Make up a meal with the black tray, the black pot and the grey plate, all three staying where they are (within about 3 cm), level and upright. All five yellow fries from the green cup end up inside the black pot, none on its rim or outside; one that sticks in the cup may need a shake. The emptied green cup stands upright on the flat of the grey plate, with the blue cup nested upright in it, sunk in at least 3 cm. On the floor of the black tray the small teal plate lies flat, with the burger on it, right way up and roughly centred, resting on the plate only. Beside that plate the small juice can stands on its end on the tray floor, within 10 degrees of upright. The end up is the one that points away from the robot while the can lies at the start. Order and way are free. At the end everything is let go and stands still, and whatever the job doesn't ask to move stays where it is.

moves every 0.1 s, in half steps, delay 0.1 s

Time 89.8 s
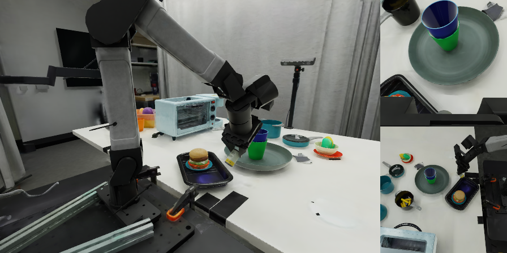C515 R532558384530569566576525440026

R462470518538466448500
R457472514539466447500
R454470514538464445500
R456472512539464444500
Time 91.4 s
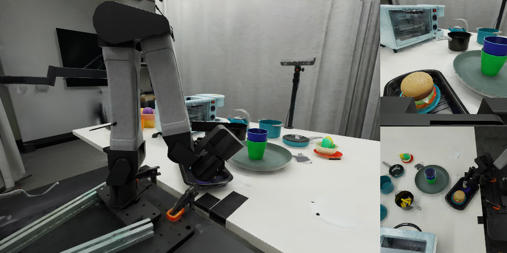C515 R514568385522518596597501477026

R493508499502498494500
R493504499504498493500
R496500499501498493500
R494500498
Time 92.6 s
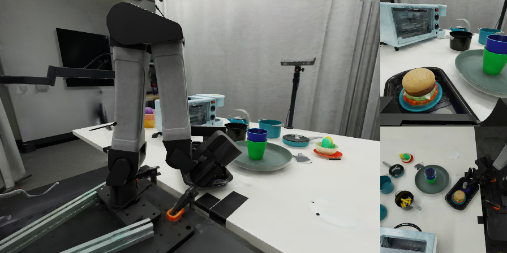C515 R513570385522517596598500478047

R500496500
R500496500
hold
hold
hold
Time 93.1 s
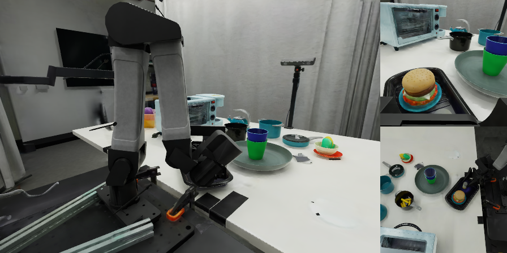C515 R513570385522517596598499478047

hold
R494490501501500506500
R489482501501500511500
R487462500501500511500
R486450501501500514500
R492428501501500514509
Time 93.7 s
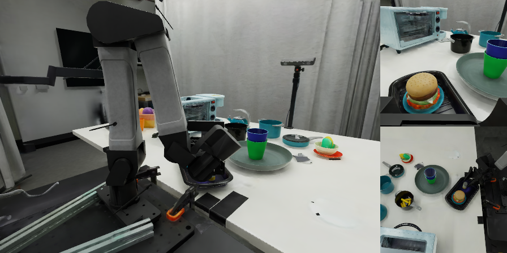C515 R512566385521517596598500478047

R494414501500500516509
R504394501499500507525
R507382501500502500518
R502424501499502504510
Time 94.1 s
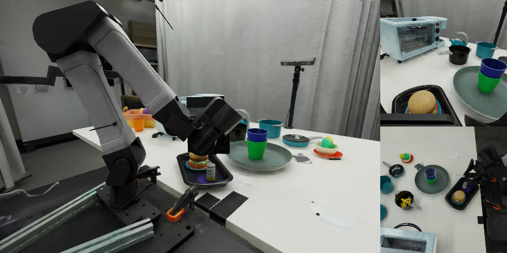C515 R514549385522516596598495478070

R496468502499500510500
R494504501500500518500
R494512501500502518500
R500504500499502510500
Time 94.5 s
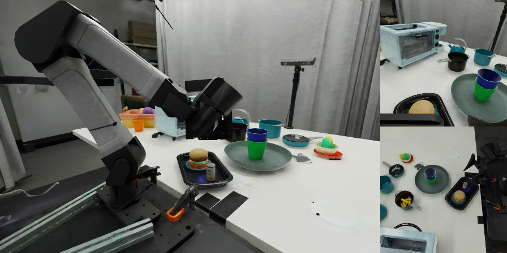C515 R513542385522516596597494478074

R504500501
R506498499
R508498499
R507498498
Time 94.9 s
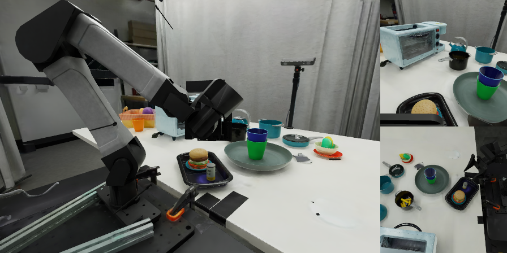C515 R513542385522516596598498478074

R506500499
R504500498
hold
hold
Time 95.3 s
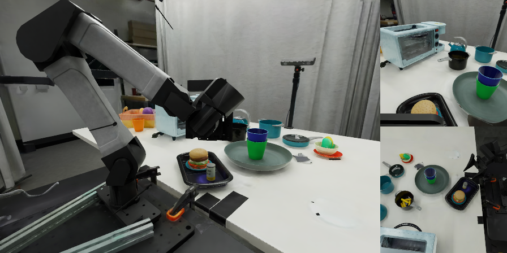C515 R513542385522517596597499478074

hold
hold
hold
hold
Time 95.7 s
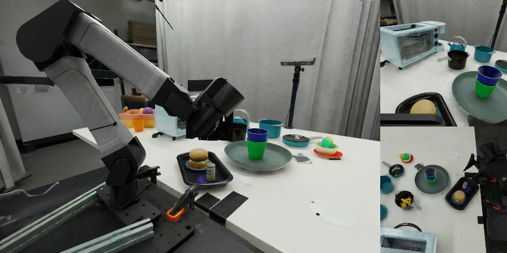C515 R513542385523517596597499477074

hold
hold
hold
hold
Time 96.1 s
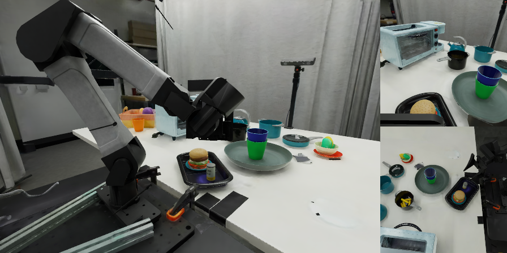C515 R514542385523517596597499477074

hold
hold
hold
hold
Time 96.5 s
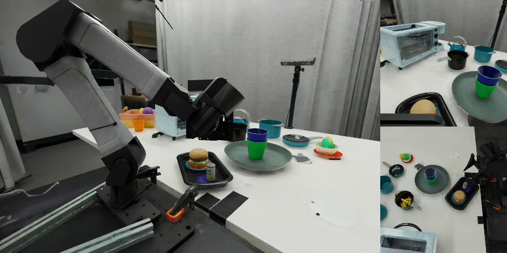C515 R514542385523517596597499477074

hold
hold
hold
hold
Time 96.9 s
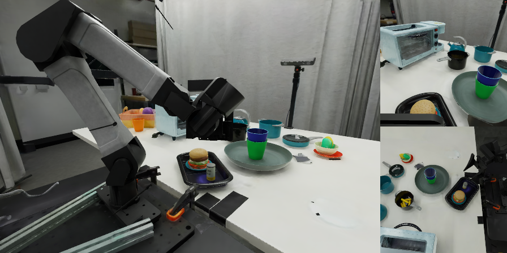C515 R514542385523517596597499477074

done
